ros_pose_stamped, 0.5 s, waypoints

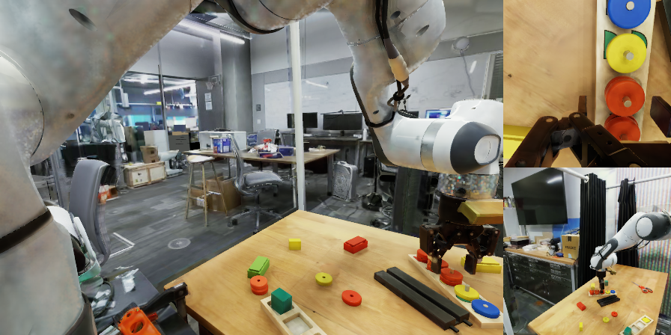R 669 -205 37, -1 -1 -100, -72 69 0, 62. Camera 43 -293 366, 64 74 -20, 76 -65 -3
pose: {position: {x: 0.6689, y: -0.2055, z: 0.0371}, orientation: {x: 0.394, y: -0.919, z: 0.001, w: 0.005}}
gripper: {position: 0.0619}

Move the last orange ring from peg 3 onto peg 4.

pose: {position: {x: 0.6601, y: -0.2060, z: 0.0381}, orientation: {x: 0.405, y: -0.914, z: -0.003, w: 0.000}}
gripper: {position: 0.0622}
